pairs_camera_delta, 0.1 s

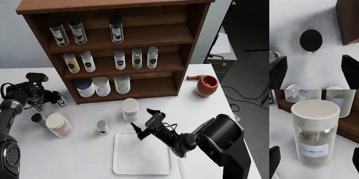R 32 135 763, -66 -39 64, 72 -57 40, 99. L -402 35 762, 0 8 100, 100 6 0, 74. Camera 778, -2 -58 -81

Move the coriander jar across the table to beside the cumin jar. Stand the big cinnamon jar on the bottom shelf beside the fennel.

R: position x=+0 y=+0 z=+0 rotation rx=-0.1 ry=+0.1 rz=+0.0 grip=+1 | L: position x=-4 y=+1 z=+19 rotation rx=-0.7 ry=+1.9 rz=-0.8 grip=+1
